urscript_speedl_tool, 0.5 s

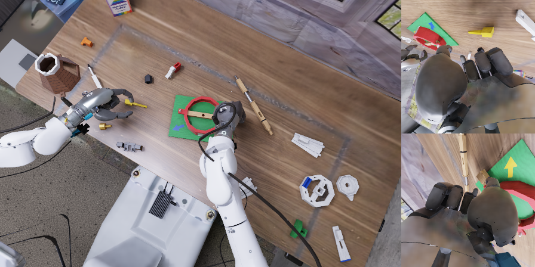R 107 873 257, 41 91 9, -17 17 -97, 34, tips -38 -145 237, -36 -187 239, -13 -152 139, 9 -147 136, 26 -157 126. L -245 847 293, 70 71 0, 0 0 100, 31, tips -36 139 238, -35 177 238, -12 143 142, 9 141 144, 23 151 131. Camera 956, 0 97 23, 100 0 0

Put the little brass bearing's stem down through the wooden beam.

speedl(in_tool([0.000, 0.000, 0.000, 0.00, 0.00, 0.00]), a=5) # right
rq_move(156) # right
set_thumb([0.000, 0.000, 0.000]) # right
set_index([0.000, 0.000, 0.000]) # right
set_middle([0.000, 0.000, 0.000]) # right
set_ring([0.000, 0.000, 0.000]) # right
set_little([0.000, 0.000, 0.000]) # right
speedl(in_tool([0.078, -0.026, -0.072, 0.00, 0.04, 0.01]), a=5) # left
rq_move(152) # left
set_thumb([-0.001, -0.003, 0.001]) # left
set_index([-0.001, 0.003, 0.001]) # left
set_middle([0.000, 0.000, 0.000]) # left
set_ring([0.000, 0.000, 0.000]) # left
set_little([0.000, 0.000, 0.000]) # left
